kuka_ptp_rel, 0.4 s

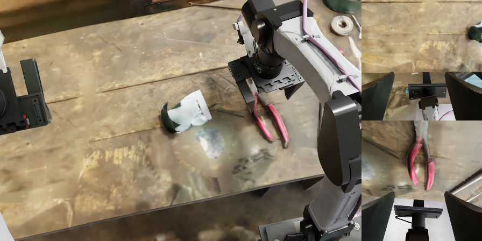R joints 7 106 84 -68 0 -2, 303 -194 90, -1 0 -100, 16 -99 0, 87. L joints 11 85 111 -87 6 10, 273 274 307, 48 -1 -88, -1 -100 0, 87. Camera 3 10 856, 36 0 -93, -18 -98 -7

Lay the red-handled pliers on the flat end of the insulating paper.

R: PTP_REL {A1 0.18, A2 2.36, A3 -8.74, A4 10.56, A5 0.24, A6 0.77}
